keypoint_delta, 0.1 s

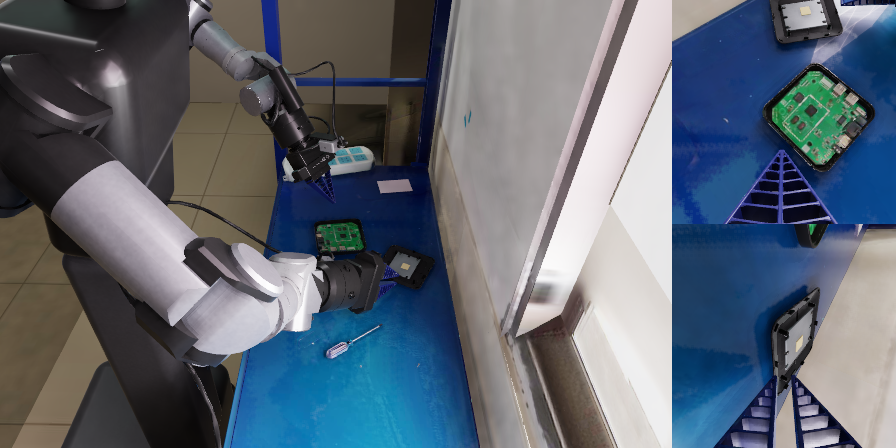R 118 760 727, 60 53 60, 25 -84 48, 15. L -7 724 945, 52 76 -39, -60 1 -80, 0. Camera 786, 0 65 76, 100 0 0

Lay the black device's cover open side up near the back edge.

R492491484498505496501498501 L498499494476501469524500533
